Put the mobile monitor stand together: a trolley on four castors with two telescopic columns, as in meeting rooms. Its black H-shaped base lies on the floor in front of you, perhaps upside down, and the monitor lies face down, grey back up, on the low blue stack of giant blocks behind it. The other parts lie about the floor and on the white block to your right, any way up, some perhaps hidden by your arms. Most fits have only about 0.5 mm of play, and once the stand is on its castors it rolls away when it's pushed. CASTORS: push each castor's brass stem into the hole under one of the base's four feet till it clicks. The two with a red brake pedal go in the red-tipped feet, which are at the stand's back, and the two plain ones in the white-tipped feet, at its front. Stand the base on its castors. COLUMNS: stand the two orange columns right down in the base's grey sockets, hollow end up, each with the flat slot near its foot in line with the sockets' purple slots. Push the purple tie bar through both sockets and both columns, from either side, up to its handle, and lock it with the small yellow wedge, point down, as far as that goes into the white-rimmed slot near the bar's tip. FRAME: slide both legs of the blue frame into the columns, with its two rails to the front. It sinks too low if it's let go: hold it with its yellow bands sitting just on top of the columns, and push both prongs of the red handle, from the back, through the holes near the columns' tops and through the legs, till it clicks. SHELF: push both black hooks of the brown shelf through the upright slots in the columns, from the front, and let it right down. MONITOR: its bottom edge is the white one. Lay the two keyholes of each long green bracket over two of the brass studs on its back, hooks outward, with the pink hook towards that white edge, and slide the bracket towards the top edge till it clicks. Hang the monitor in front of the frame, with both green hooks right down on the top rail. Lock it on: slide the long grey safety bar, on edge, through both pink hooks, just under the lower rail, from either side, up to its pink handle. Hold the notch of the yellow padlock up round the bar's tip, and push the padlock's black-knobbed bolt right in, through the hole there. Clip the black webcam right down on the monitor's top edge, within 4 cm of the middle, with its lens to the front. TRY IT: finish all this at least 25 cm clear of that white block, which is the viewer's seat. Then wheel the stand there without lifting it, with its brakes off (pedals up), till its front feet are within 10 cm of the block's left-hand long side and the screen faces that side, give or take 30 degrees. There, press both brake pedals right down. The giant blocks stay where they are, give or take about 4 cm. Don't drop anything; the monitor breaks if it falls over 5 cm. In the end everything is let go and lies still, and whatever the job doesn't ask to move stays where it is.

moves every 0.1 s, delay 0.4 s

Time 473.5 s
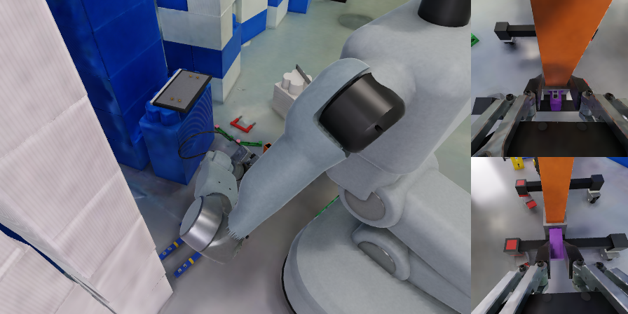C549 R553733440441571461446501584018e668627447 L530733426559571539555500416034e488638318

R500500500
R500500500
hold
hold
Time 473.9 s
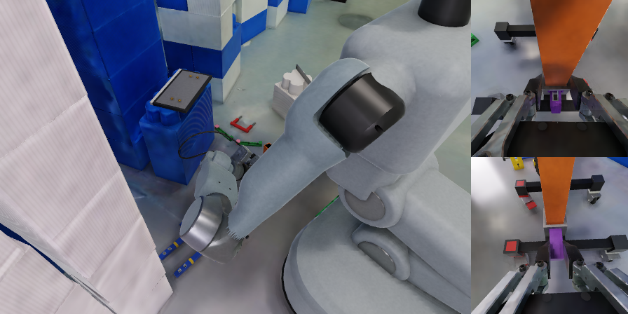C549 R552733440442571461446501584018e667628447 L530733426559571539555500417034e488638318

hold
L500500500500500500518
L500500500500500500518
L500500500500500500517
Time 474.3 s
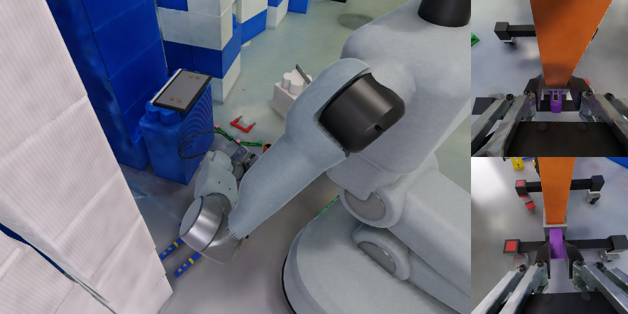C549 R552733440441571461446501584018e667628447 L530733426559571539555500417034e488638318

L499500500500499500506
hold
L498500500
L496500501
L496500501
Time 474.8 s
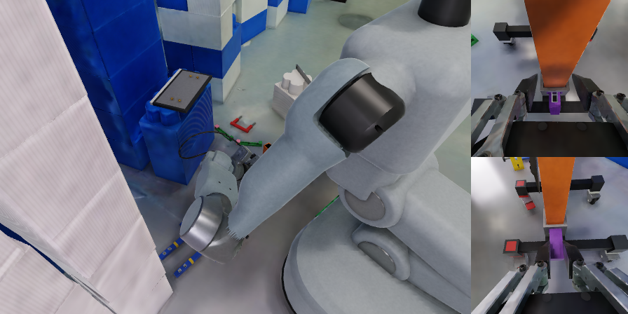C549 R552733440441571461446501584018e667628447 L530733426559571539555500416051e488638318

L487490494
L478479488
L474480484500503505500
L478484483501506508500
L481491480501509511500
